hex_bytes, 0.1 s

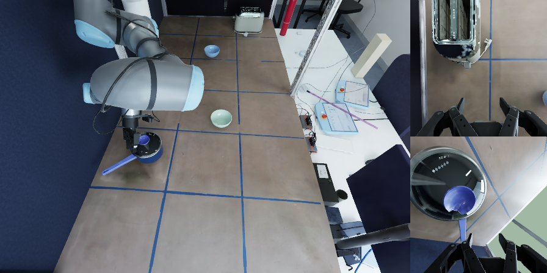R -369 809 496, -5 75 -66, 66 -47 -58, 68. L 177 774 1979, 0 100 3, -8 3 -100, 87. Camera 987, -1 82 58, 100 1 0

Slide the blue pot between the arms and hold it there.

7C77328317EE8D082C40380080080080080080000B
